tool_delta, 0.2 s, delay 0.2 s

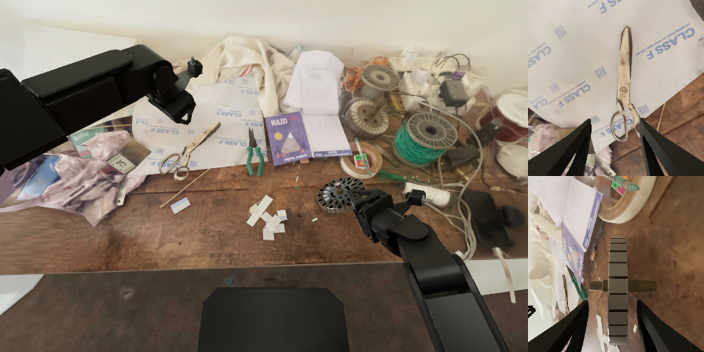R 215 522 229, -31 58 75, 41 79 -45, 46. L -220 448 437, -2 97 23, 78 16 -61, 48. Base. Camera 600, -1 87 50, 100 1 0

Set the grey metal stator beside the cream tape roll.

R500496439496499503502 L500500500500500500502 B500500500
